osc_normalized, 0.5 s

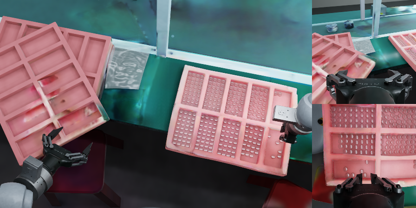R 459 -289 69, 4 -1 -100, 100 -2 4, 20. L 300 341 176, 78 -21 -59, -26 -96 -1, 102. Camera 102 57 1249, 30 6 -95, 21 -98 0

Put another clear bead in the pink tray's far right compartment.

[-0.319, 0.002, -0.118, 0.001, 0.035, -0.010, 0.61, 0.000, 0.000, 0.000, 0.000, 0.000, 0.000, -1.00]
